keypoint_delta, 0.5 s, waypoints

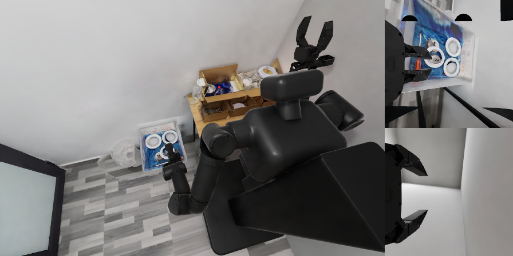R 474 277 657, -17 -95 25, -11 27 96, 108. L -157 1115 436, -21 81 55, 93 0 36, 33. Camera 885, 0 86 51, 100 0 0

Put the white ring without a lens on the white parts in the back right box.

R500500500500500500500500500 L483590558496500499505500503
